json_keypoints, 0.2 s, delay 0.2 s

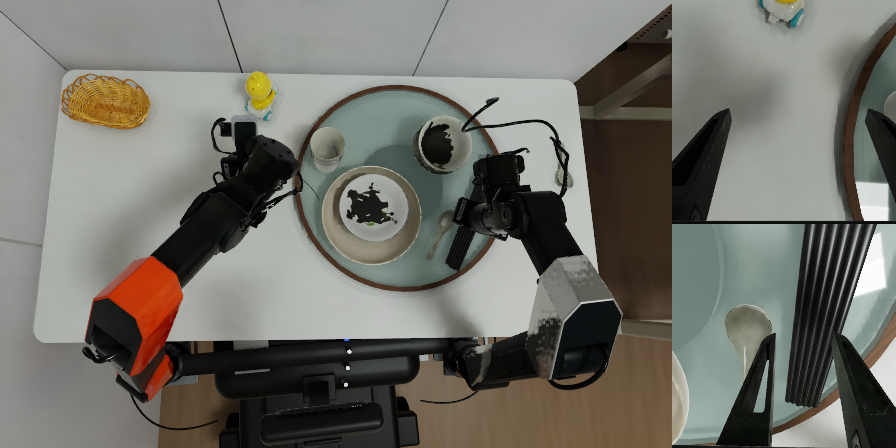R 291 -308 67, 13 -4 -99, -34 -94 -1, 31. L 402 115 143, 70 5 -71, 6 -100 -1, 81. Camera 150 7 853, 17 -5 -98, -1 -100 5
{"right": {"points": [275.6, -303.8, 185.7, 299.9, -284.1, 67.0, 282.2, -332.2, 66.5]}, "left": {"points": [317.9, 109.5, 228.2, 405.1, 65.0, 142.4, 399.0, 165.9, 143.4]}}

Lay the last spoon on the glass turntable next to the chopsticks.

{"right": {"points": [290.9, -366.0, 180.9, 325.9, -346.7, 64.8, 310.9, -396.9, 63.7]}, "left": {"points": [318.0, 109.1, 228.2, 405.2, 64.2, 142.2, 398.9, 166.4, 143.4]}}
